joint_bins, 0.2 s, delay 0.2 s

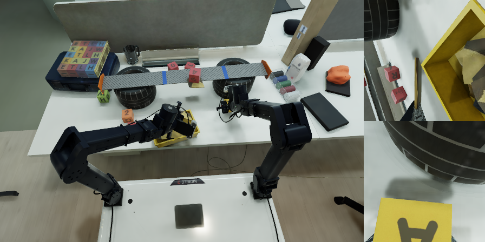R joints 8 96 51 -4 2 2, 412 -239 44, 62 6 -78, 11 -99 1, 44. L joints -51 84 49 -2 -14 83, 298 7 134, 66 -46 -60, -49 35 -80, 0. Camera -197 9 858, 55 0 -84, -4 -100 -3

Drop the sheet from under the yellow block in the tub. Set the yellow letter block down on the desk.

128 127 128 127 128 128 88 132 125 121 126 133 130 0
